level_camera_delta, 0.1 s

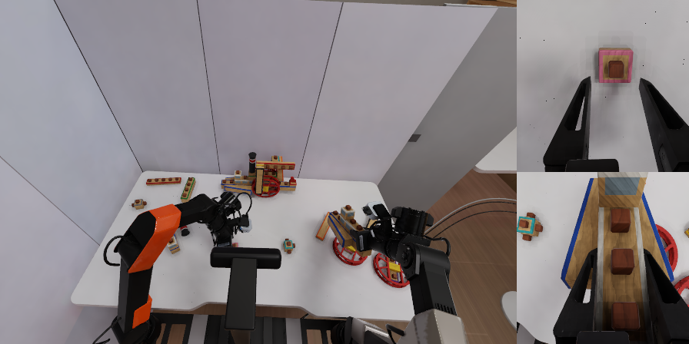R 327 591 329, -16 72 68, 97 1 22, 32. L -73 758 365, 27 96 2, 12 -1 -99, 38. Camera 808, 3 72 70, 100 -4 0

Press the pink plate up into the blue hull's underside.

R500500500500500500469 L503517499500499500500
